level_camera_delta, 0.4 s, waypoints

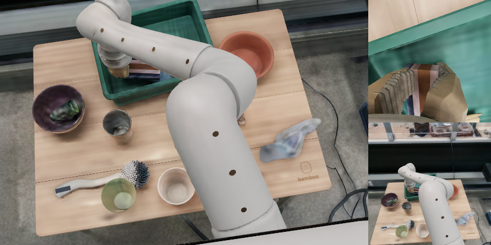R -178 1047 583, 0 100 0, 4 0 100, 52. Camera 1082, 0 93 36, 100 0 0

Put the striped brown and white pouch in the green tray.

R499504499500500500494
